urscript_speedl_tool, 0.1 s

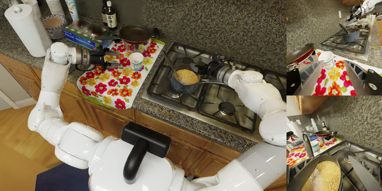R 286 709 690, -50 36 79, 86 15 48, 74. L -128 737 737, 89 36 28, 19 25 -95, 56. Camera 886, 0 83 56, 100 0 0

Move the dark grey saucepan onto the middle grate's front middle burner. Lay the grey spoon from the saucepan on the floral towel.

speedl(in_tool([-0.008, 0.018, -0.014, -0.13, -0.32, 0.07]), a=5) # right
rq_move(56) # right
speedl(in_tool([0.104, 0.025, 0.097, -0.37, -0.33, 0.29]), a=5) # left
rq_move(90) # left
